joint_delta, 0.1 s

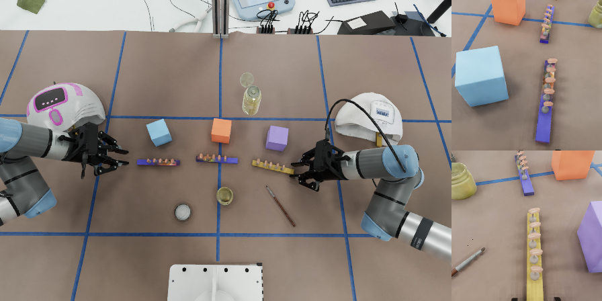R joints 33 -80 85 -14 113 5, 404 -253 22, 14 59 -80, 97 -23 0, 38. L joints -40 -101 -82 -169 -123 -1, 436 299 45, 9 -59 -80, -99 -15 0, 35. Camera 187 -15 796, 35 -2 -94, 0 -100 2

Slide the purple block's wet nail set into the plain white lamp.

R497506491503497501496 L552603382555722265499
